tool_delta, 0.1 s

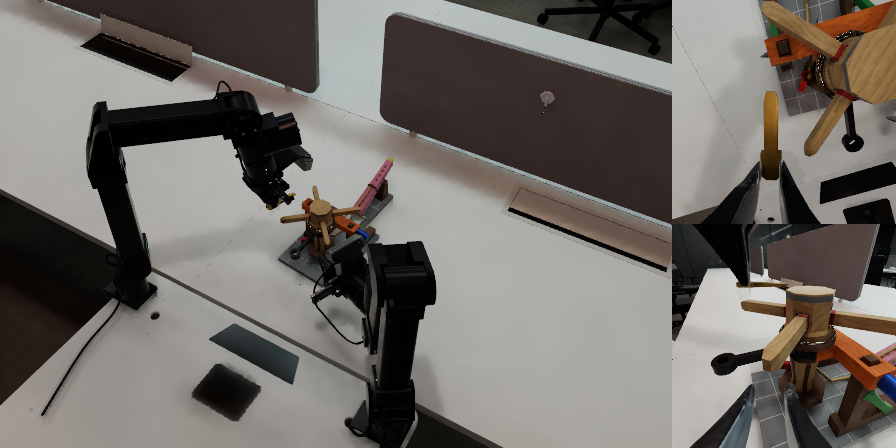R -14 1020 832, -59 7 81, 81 -1 59, 24. L -130 951 921, 12 99 10, 62 1 -79, 15. Camera 1125, 0 74 67, 100 0 0

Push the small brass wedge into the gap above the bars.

R500500500500500500501 L497515504495502530485
